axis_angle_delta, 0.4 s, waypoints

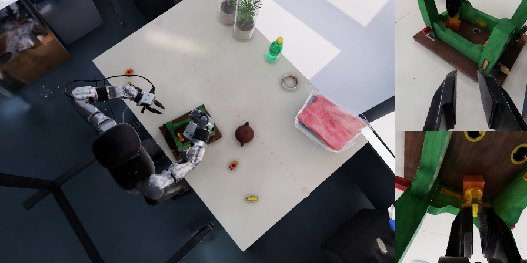R 334 -2 58, 16 4 -99, -28 96 -1, 7. L 219 147 101, 43 -76 -49, -87 -50 0, 23. Camera 107 -282 1257, 15 21 -97, 79 -61 -1

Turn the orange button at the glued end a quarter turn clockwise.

right position: -0.2 0.1 0.0; rotation: 0.01 -0.01 -1.00 17.7; gripper: 0.0
left position: 0.1 0.1 0.0; rotation: 0.03 -0.91 -0.41 0.1; gripper: 2.3
